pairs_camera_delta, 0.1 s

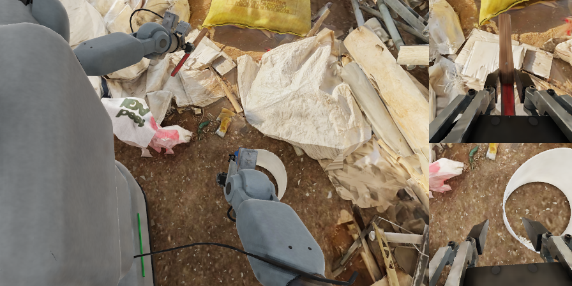R 51 110 928, -7 3 100, 98 16 7, 55. L -90 -377 1186, 33 -21 92, 88 42 -22, 23. Camera 1008, 0 -47 -88

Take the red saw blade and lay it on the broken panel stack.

R: position x=+0 y=+0 z=+0 grip=+1 | L: position x=+0 y=-13 z=+17 rotation rx=-0.5 ry=-2.4 rz=-4.5 grip=-23
